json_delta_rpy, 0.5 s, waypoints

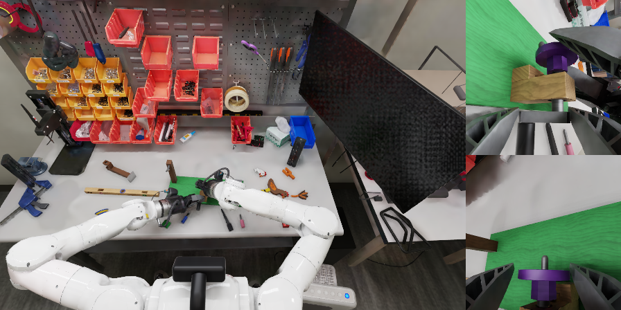R 497 47 68, 54 44 -72, -4 -84 -54, 57. L 433 60 56, 45 -78 -43, -3 -50 87, 49. Camera -81 -61 1046, 62 -2 -78, 0 -100 3

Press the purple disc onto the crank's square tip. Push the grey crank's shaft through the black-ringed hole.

{"right": {"position": {"x": 0.7, "y": -1.6, "z": -0.1}, "rotation": {"roll": 0.0, "pitch": 0.0, "yaw": -0.2}}, "left": {"position": {"x": -1.4, "y": -0.4, "z": 0.6}, "rotation": {"roll": 0.5, "pitch": -0.3, "yaw": 0.0}, "grip": 0.58}}
